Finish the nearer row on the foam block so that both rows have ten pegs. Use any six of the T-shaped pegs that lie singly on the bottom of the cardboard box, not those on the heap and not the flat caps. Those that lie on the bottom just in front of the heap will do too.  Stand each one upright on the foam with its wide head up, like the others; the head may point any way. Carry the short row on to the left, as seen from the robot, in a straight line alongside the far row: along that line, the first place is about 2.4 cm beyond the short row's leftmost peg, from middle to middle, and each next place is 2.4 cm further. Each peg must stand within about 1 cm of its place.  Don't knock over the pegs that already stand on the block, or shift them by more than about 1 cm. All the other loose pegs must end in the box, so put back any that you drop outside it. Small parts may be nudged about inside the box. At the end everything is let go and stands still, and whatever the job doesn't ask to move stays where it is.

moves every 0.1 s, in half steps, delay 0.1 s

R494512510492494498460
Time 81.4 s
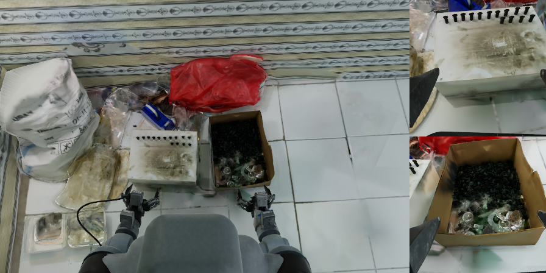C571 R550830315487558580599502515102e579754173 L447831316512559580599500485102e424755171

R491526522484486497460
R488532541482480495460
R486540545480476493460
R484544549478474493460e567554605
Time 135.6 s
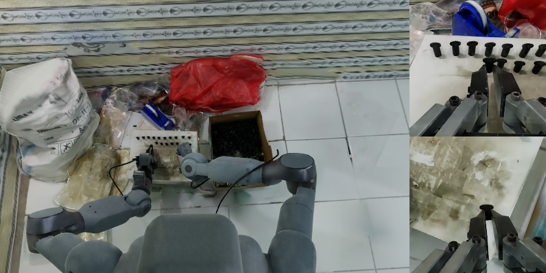C571 R487858341489596524591500542008e578752307 L446857365505545589600496496008e385761264

R490504496500490500500e487480519 L490498506514506503500
R488502499500490500500e485476523 L490498506514506505500
R492502502502492498500 L490500504512504505500
R498502502 L496504500e505512482
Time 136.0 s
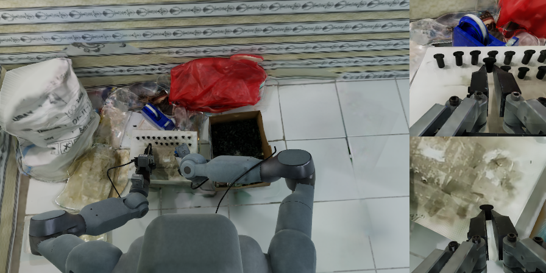C571 R484859340488597523588500547008e577750309 L445856366508536593600499492008e387763263

Le501508482
R502500504
L502496502
R502500504 L502498502
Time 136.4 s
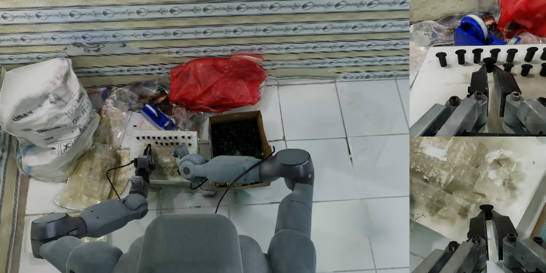C571 R484859340488597523588500548008e576750309 L444857366508535593600500492008e387764261

hold
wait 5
R500508500 L501516514
R500518500 L501532530
R500520498 L497530524
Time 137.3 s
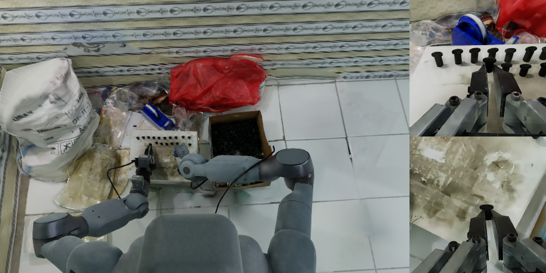C571 R484860340488596524588499548008e575750309 L445859367509534593600500491008e389766261

R502520494 L491522512e517520487
R500512496e494492508 L492518502e511518479
R500508496e494488510 L494516500
R500502502500498500511 L496508500498500500511
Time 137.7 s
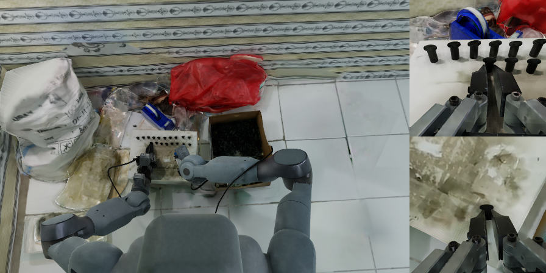C571 R484863340488597523588499548008e574750310 L445863370508534594600500491008e393769260

R500502502500500500511 L498502500498500500511
R502500500500500500508 L498502500500500500508
L496502500
L496502498
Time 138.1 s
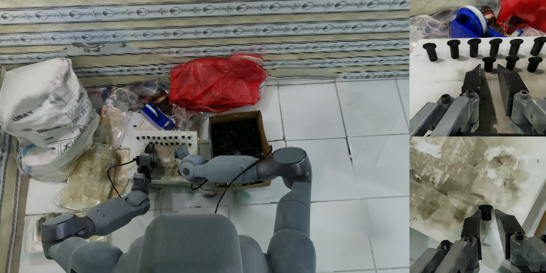C571 R484863340488596523587499549017e574749310 L445863370508534594600500491018e393770260

hold
hold
R500482500 L497492486
R500464498 L497482474
R510458504500498504500 L509480472486494495500e473486471
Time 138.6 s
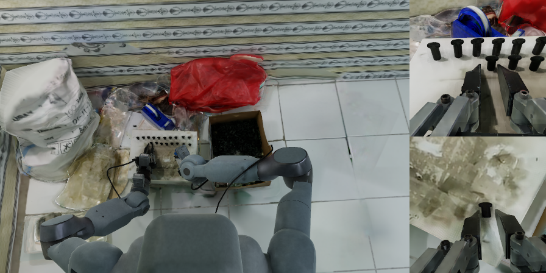C571 R485861340488597523587499548017e575748310 L444863368508534594600500492018e392769259

R522464507500494508500 L521484473472488491500e473482477
R541474512502492508500 L533476482469486487500
R545476514504490510500 L539478486469490487500
R555482511504490510500e564452493 L542480490467490490500
